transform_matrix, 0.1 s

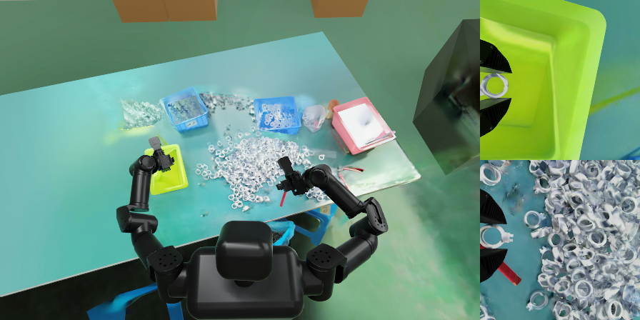R 463 -197 76, 36 18 -91, 43 -90 0, 29. L 610 414 38, 37 16 -91, 39 -92 0, 29. Camera -86 0 1307, 49 1 -87, -1 -100 -2
right matrix: 0.826 0.430 0.364 0.463 0.391 -0.903 0.178 -0.197 0.406 -0.005 -0.914 0.076; gripper: 0.029
left matrix: 0.840 0.394 0.374 0.610 0.358 -0.919 0.164 0.414 0.408 -0.004 -0.913 0.038; gripper: 0.029

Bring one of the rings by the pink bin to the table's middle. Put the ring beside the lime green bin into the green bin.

right matrix: 0.804 0.477 0.354 0.447 0.434 -0.879 0.197 -0.169 0.406 -0.005 -0.914 0.077; gripper: 0.000
left matrix: 0.838 0.399 0.373 0.610 0.363 -0.917 0.165 0.415 0.408 -0.003 -0.913 0.029; gripper: 0.000
